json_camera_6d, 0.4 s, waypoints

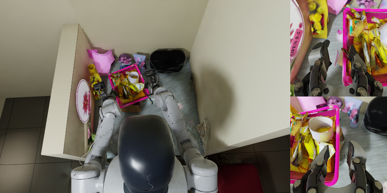R 18 -108 1193, -39 -50 77, 92 -30 27, 37. L -232 -33 1161, -21 -47 86, 91 -40 0, 38. Camera 1384, -2 -38 -92
{"right": {"position": [0.018, -0.108, 1.193], "rotation": [-0.093, -0.811, -0.578, 0.915, -0.298, 0.271], "gripper": 0.037}, "left": {"position": [-0.232, -0.033, 1.161], "rotation": [-0.347, -0.787, -0.511, 0.914, -0.405, 0.003], "gripper": 0.038}}

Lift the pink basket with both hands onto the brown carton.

{"right": {"position": [0.023, -0.107, 1.195], "rotation": [-0.097, -0.810, -0.579, 0.919, -0.296, 0.261], "gripper": 0.039}, "left": {"position": [-0.232, -0.032, 1.161], "rotation": [-0.350, -0.784, -0.513, 0.913, -0.408, 0.001], "gripper": 0.039}}
